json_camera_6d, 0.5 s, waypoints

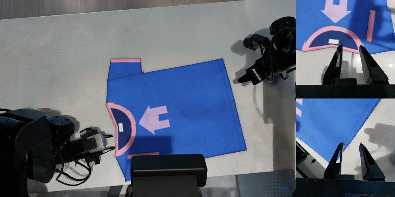R 292 -61 962, -43 30 85, 72 -45 53, 30. L -110 130 946, 76 -10 64, 27 95 -18, 29. Camera 1014, 0 -25 -97
{"right": {"position": [0.292, -0.061, 0.962], "rotation": [-0.543, -0.839, 0.018, 0.719, -0.454, 0.526], "gripper": 0.030}, "left": {"position": [-0.110, 0.130, 0.946], "rotation": [0.593, -0.307, -0.744, 0.269, 0.947, -0.177], "gripper": 0.029}}

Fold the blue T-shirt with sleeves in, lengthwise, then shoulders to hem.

{"right": {"position": [0.269, -0.081, 0.974], "rotation": [-0.840, -0.542, -0.035, 0.505, -0.804, 0.315], "gripper": 0.030}, "left": {"position": [-0.115, 0.068, 0.958], "rotation": [0.593, -0.696, -0.405, 0.662, 0.708, -0.246], "gripper": 0.030}}
